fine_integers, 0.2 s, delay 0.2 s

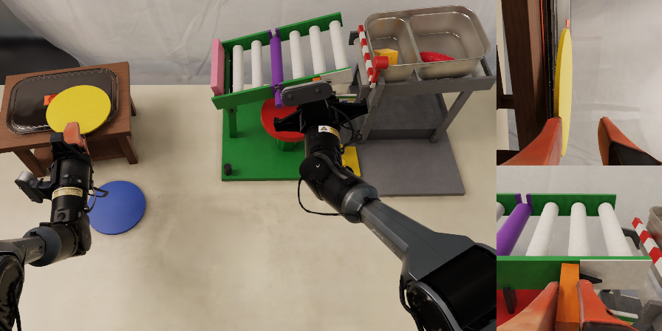R 514 -148 243, 96 -9 -26, -1 -95 31, 15. L 468 319 186, 99 15 -4, 4 1 100, 27. Camera -2 -8 849, 51 -1 -86, -2 -100 0
51417,-14835,24319,22920,2723,17294,1508,46795,31903,18589,11560,13558,12910,2654

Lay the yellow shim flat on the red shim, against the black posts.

51417,-14837,24316,22927,2714,17294,0,47044,31943,17146,11783,13760,12792,2371
